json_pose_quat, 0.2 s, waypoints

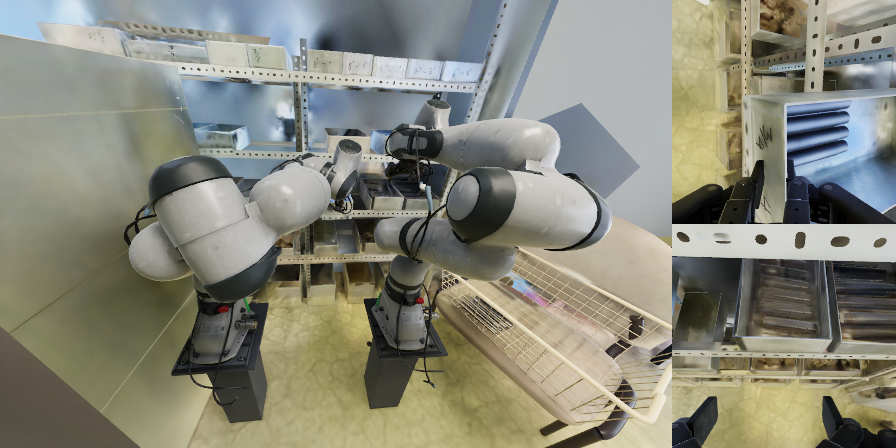R 356 -366 222, 52 0 -86, 2 -100 2, 89. L 321 -98 117, 57 2 -82, 82 4 57, 22. Camera -525 4 516, 86 -10 -50, -9 -99 5
{"right": {"position": [0.356, -0.366, 0.222], "rotation": [0.005, 0.963, 0.011, 0.269], "gripper": 0.089}, "left": {"position": [0.321, -0.098, 0.117], "rotation": [0.212, 0.658, 0.690, 0.214], "gripper": 0.022}}

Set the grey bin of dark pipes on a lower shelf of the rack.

{"left": {"position": [0.357, -0.109, 0.118], "rotation": [0.215, 0.673, 0.680, 0.197], "gripper": 0.000}}
